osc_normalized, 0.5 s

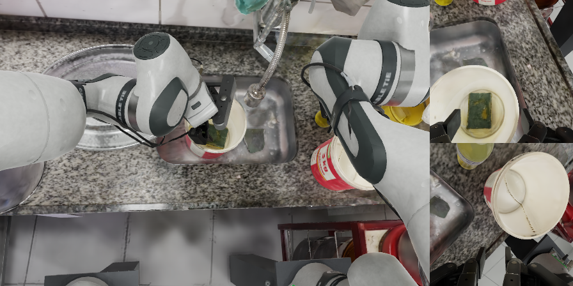R 388 -293 384, -32 -16 -93, -64 -69 34, 30. L 442 -15 250, -14 -44 -89, -96 28 1, 79. Camera 181 123 1084, 24 -16 -96, -4 -99 16

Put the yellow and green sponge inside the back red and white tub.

[0.000, 0.000, 0.000, 0.000, 0.000, 0.000, 0.32, -0.019, 0.024, 0.035, 0.058, -0.016, -0.004, -0.77]
